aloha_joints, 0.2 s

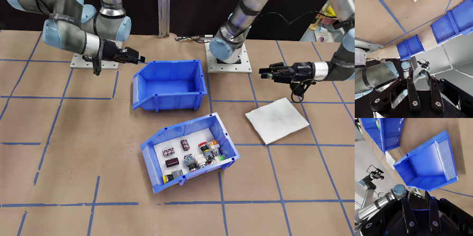R joints 79 -107 130 -80 -45 -7, 275 -97 222, -24 78 -58, -41 -62 -66, 50. L joints -35 -103 -110 -133 62 14, 338 402 234, -11 -97 -22, 92 -19 34, 40. Camera 870 12 807, -49 6 -87, 2 100 6
[-0.618, -1.794, -1.913, -2.321, 1.085, 0.242, 0.45, 1.376, -1.859, 2.276, -1.392, -0.786, -0.130, 0.57]

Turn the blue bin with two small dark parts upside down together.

[-0.677, -1.819, -2.187, -2.149, 0.945, 0.027, 0.45, 1.173, -1.664, 2.338, -1.164, -0.791, -0.121, 0.57]
